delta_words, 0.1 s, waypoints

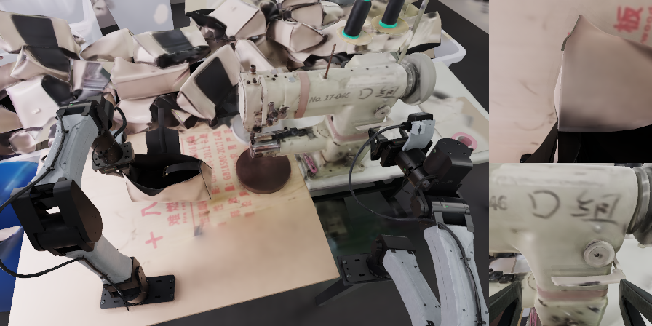R 350 553 450, -17 17 97, 99 1 17, 79. L -360 688 418, 1 100 0, 96 -1 30, 15. Camera 850, -2 84 54, 100 2 0

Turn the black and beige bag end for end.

R left 1 up 1 away 1 tipaway 0 open 1 L right 10 away 8 cw 14 close 15
